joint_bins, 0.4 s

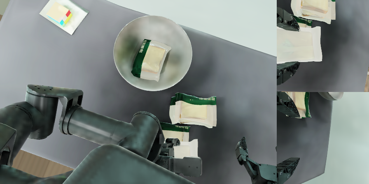R joints 63 -23 -22 -134 -26 17 7, 259 -345 183, 79 12 -60, 16 -99 1, 105. L joints -24 18 -84 -117 61 67 45, 111 -131 92, 15 -44 -89, -95 -31 0, 77. Camera 155 31 947, 15 5 -99, 34 -94 0

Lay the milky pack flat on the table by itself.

128 128 128 128 128 128 128 255 136 114 110 147 111 115 125 181
